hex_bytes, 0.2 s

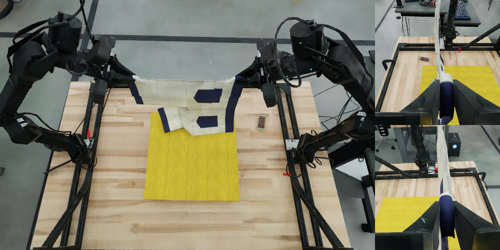R 144 567 397, -90 44 2, 3 1 100, 12. L -161 564 402, 89 46 -3, -2 -2 -100, 12. Camera 1041, 0 91 41, 100 0 0

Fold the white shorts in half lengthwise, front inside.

7B37867FD8147FB804FFF7CE8808438097FB7F2FFF
